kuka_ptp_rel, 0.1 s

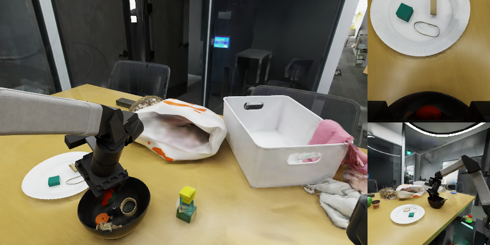R joints -2 116 88 -55 -28 -70, 398 30 51, 13 47 -87, 94 -33 -4, 35. Camera 90 -300 483, 83 32 -46, 37 -93 1

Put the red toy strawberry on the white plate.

PTP_REL {A1 1.58, A2 -0.20, A3 2.35, A4 -0.50, A5 1.02, A6 4.60}
GRIP(0.0)
